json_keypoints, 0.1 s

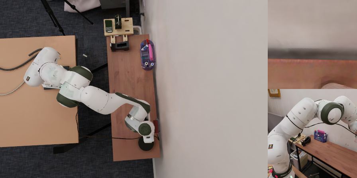R 626 -424 109, 21 1 -98, -3 -100 -1, 59. Camera 510 -334 1456, 2 14 -99, 100 -9 1
{"arm": {"points": [600.8, -424.9, 226.3, 626.9, -384.6, 109.4, 624.9, -463.5, 108.5]}}

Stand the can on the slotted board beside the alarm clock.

{"arm": {"points": [601.9, -424.3, 225.5, 627.7, -389.1, 108.4, 626.0, -458.3, 107.7]}}
